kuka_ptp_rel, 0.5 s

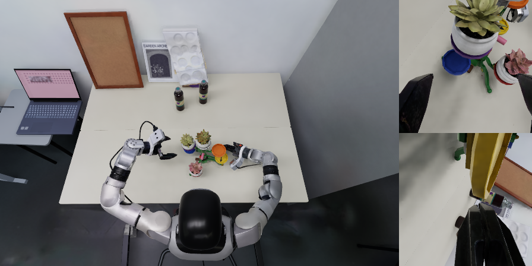R joints -58 -48 35 46 -68 -64 -17, 377 -100 103, 42 82 -40, -1 44 90, 1. L joints -81 84 -57 5 -71 37 -60, 321 139 220, 27 -80 -53, -91 -40 14, 81. Camera -9 14 1030, 44 1 -90, 3 -100 1

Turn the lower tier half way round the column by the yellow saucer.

R: PTP_REL {A1 -1.05, A2 2.76, A3 0.81, A4 1.70, A5 -0.81, A6 1.62, A7 0.10}
R: GRIP(1.5)
L: GRIP(81.9)
